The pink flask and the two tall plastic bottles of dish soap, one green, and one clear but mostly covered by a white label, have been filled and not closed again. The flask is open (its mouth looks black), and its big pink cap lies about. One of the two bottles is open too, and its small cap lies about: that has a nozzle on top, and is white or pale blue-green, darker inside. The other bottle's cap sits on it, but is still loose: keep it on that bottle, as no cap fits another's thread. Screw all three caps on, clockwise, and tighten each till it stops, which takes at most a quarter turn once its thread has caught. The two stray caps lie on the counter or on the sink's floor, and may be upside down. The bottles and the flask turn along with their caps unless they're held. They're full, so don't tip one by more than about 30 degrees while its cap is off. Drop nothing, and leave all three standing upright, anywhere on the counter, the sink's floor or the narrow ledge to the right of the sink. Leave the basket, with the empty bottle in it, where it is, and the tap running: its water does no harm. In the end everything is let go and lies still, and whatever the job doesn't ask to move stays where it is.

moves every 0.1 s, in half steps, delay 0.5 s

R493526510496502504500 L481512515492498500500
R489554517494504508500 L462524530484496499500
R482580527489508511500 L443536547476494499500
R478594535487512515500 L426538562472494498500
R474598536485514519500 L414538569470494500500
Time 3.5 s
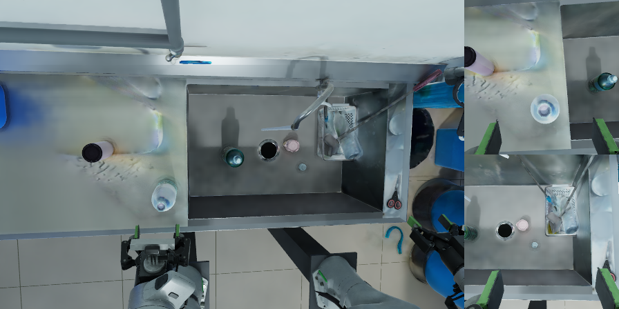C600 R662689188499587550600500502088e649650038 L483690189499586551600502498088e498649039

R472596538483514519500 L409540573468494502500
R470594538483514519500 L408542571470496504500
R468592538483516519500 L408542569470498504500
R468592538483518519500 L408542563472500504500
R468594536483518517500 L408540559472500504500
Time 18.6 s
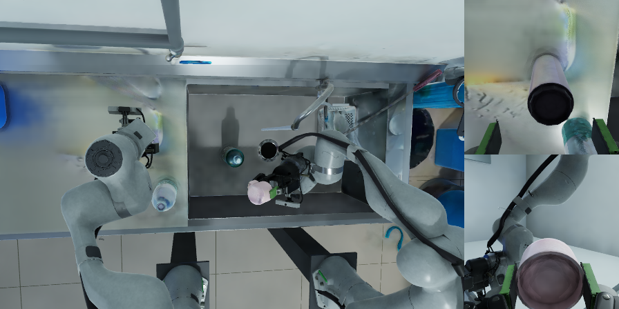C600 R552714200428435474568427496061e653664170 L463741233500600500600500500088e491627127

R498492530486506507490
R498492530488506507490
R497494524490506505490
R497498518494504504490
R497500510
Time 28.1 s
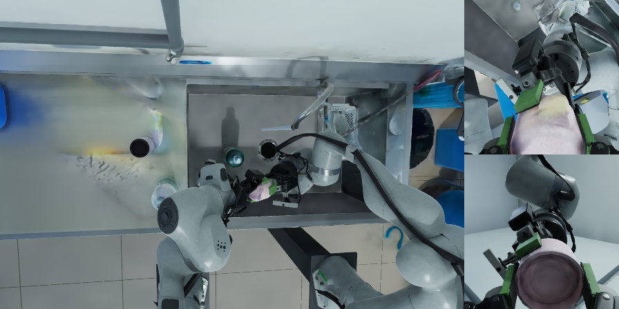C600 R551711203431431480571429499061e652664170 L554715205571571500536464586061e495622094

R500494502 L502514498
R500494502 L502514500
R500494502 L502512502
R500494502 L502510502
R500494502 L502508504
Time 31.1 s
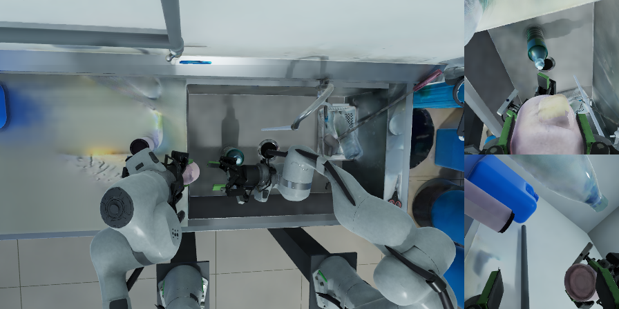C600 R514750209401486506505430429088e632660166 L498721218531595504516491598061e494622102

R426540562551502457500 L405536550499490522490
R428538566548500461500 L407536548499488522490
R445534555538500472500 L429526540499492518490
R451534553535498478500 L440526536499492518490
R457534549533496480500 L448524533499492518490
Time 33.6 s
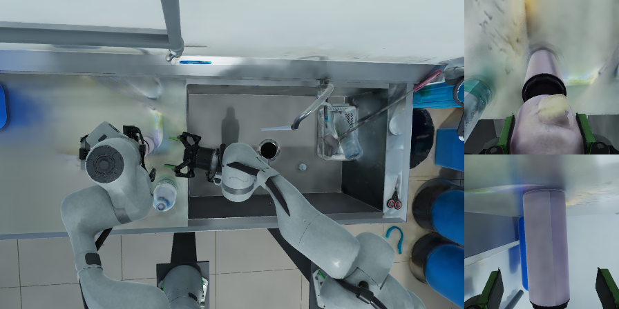C600 R482767229408537516482499402088e603670158 L464737232500600500500500600061e491626123

hold
L502502498
L500506498
R482500503 L498524496
R462500506 L494544494
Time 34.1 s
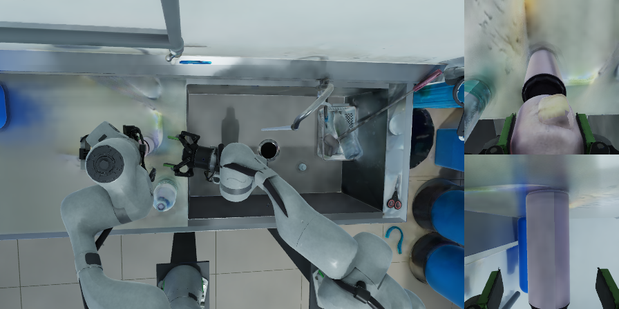C600 R481767229409538516483501401088e602672158 L464737232500600500500500600061e490626124

R435500510 L494552492
R421502511 L497550490
R425504513 L499538490
R435506516 L501528490
R447506519 L501522490
R457504519 L503520490
R463502516 L503520488
R473502512 L503516488
R475500511 L503516488
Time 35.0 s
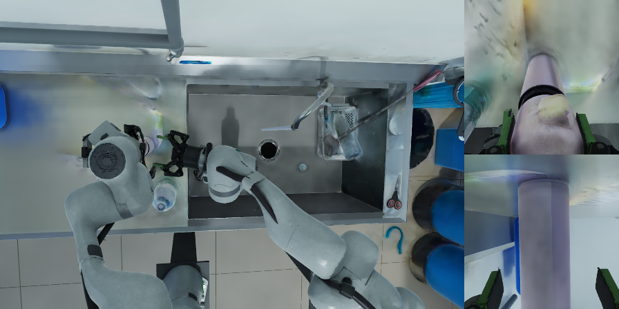C600 R470767229409538515484500401088e597678157 L463745232499600500500500600061e490627127

R477500509 L503518490
R477500509 L503520490
R477500509 L503522490
R478502507 L503522490
R484502507 L503518490
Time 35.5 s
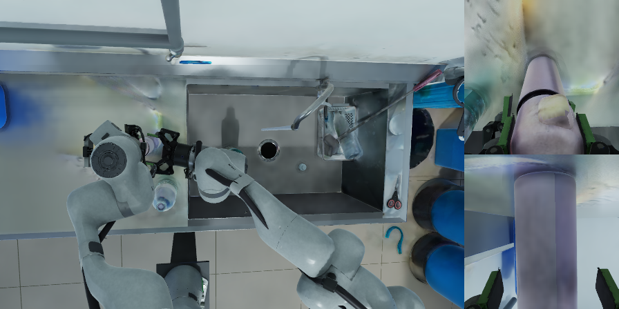C600 R464767231409538516483501401088e593684155 L463747232499600500500500600061e490628128

R490502505 L503512490
R494502506 L503508490
R496502504 L503506490
R498500504 L503506490
L503504490
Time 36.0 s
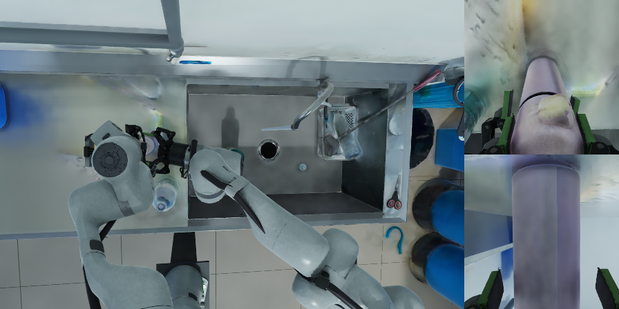C600 R461767232409538516483501401088e591687155 L463749232499600500500500600061e490628129

L502502492
L502502492
L505502490
L505502490
R500502500500500500460 L504502492
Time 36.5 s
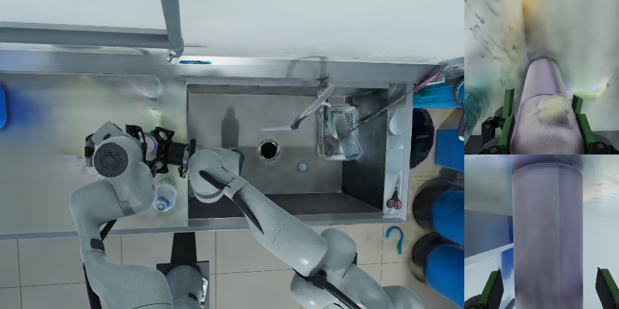C600 R460767232409537516483500401088e590689154 L463750232499600500500500600061e490628130

R500500500500500500460 L504502494
R500500500500500500460 L502502496
R500500500500500500460 L504502496
R500500500500500500460 L504502496
R500500500500500500460 L504502496
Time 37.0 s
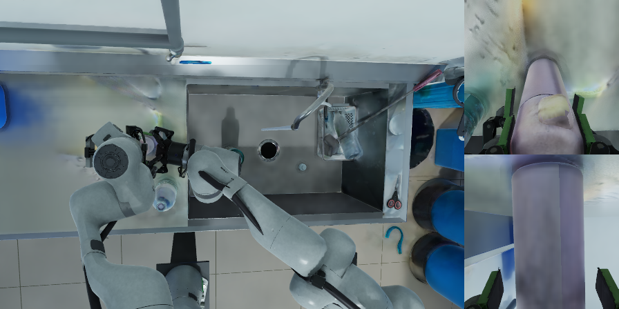C600 R460767232409538516483500402087e590689154 L463750231499600501501499600061e490628129

R500500500500500500460 L504502496
L504502496
L504502496
L504502496
L502502496
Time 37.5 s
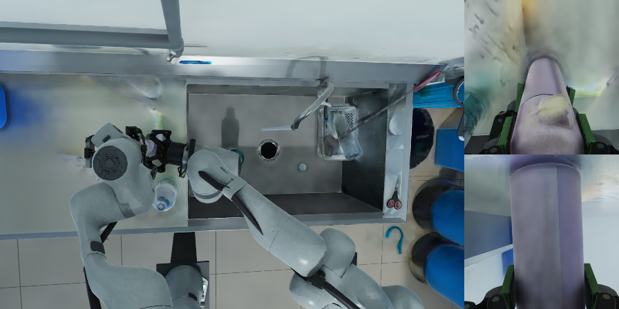C600 R460767232409538516483500402061e590689154 L463750231499600501500499600061e490628129

L502502496
L502502496
L502502496
L502502496
L502502496
L502502496
L502502496
L502502496
L502502496
L502502496
L502502496
L502502496
L502502496
L502502496498516500490
L502502498498532500490
L502502498498544500490
L502502498496550500490
L504502498496552500490
L504502498496554500490
L504502498496554500490
L504502498496554500490
L504502498496554500490
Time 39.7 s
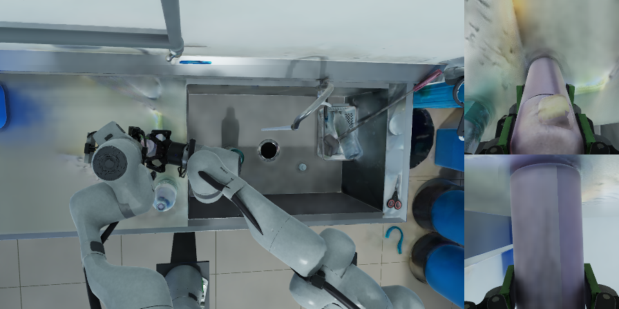C600 R460767232409538516483500402061e590689154 L463750231500600501519499598061e490628129

L504502498496554500490
L504502498496554500490
L504502498496554500490
L502502498496554500490
L502502498496554500490
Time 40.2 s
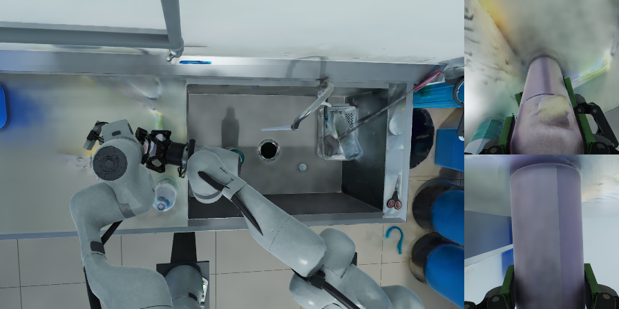C600 R460767232409538516483500401061e590689154 L463750231500600502551499586061e490628129

L502502498496554500490
L502502498496552500490
L502502498496552502490
L502502498494554502490
L502502498494556502490
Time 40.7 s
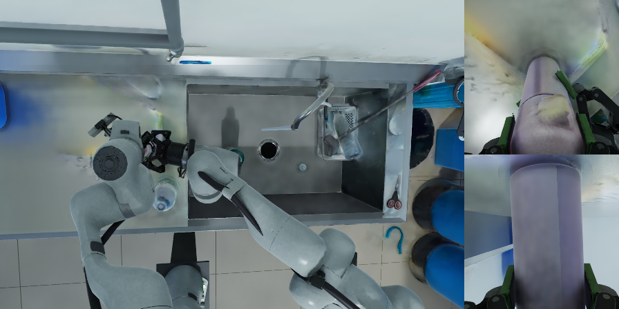C600 R460767232409538516483500401061e590689154 L464750232500600502578499563061e489628129

L502502498494558502490
L502502498494558502490
L502502498494560502490
L502502498494560502490
L502502498494560502490
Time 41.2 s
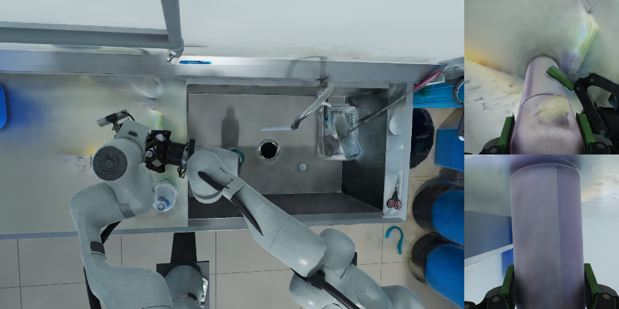C600 R460767232409538516483500401061e590689154 L464750232501600502594499535061e489628129

L502502498494560504490
L502502498496562504490
L500502500496564504490
L500500500496566504490
L498500500496550504490
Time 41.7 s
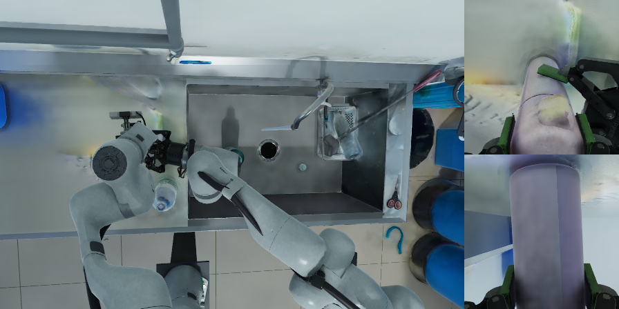C600 R460767232409538516483500402062e590689154 L464750232501600502600499503061e489628129

L498500502496532504490
L498500502496520504490
L498500502496514504490
L498500502496512504490
L498500502496512504490
